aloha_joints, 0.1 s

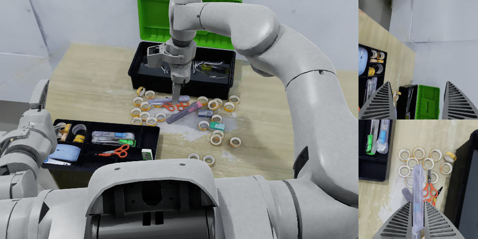R joints 13 -4 -129 -47 53 -32 59, 633 -61 86, 5 8 -100, 100 -6 5, 25. L joints 126 -12 -10 -167 -96 12 56, 440 266 277, 93 3 -36, 36 2 93, 119. Camera -169 -13 903, 65 -5 -76, -8 -100 0
[2.198, -0.204, -0.172, -2.909, -1.674, 0.203, 0.970, 0.99, 0.234, -0.070, -2.249, -0.819, 0.931, -0.559, 1.029, 0.20]

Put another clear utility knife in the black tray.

[2.198, -0.204, -0.172, -2.909, -1.674, 0.203, 0.970, 0.99, 0.283, -0.072, -2.218, -0.929, 0.981, -0.655, 0.975, 0.18]
